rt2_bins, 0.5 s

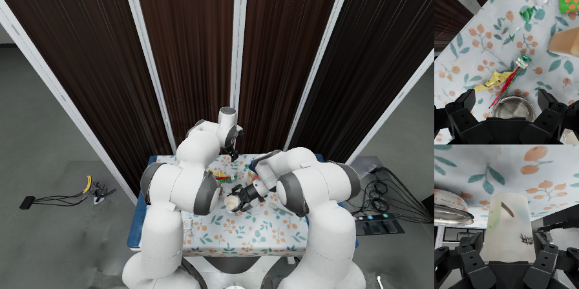R 385 10 94, -30 83 -47, -94 -34 -1, 67. L 614 35 205, 0 0 -100, -67 -74 0, 85. Camera -100 64 1124, 66 2 -75, 2 -100 -1

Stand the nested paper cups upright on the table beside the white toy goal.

0 108 179 128 128 127 142 53 128 128 128 128 128 128 0
